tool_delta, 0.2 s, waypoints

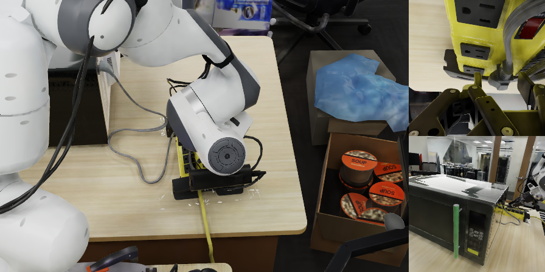R 2 1021 951, -11 64 76, -99 0 -15, 46. Camera 1087, 0 74 68, 100 0 0

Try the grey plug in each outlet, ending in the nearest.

R503501504499501500501
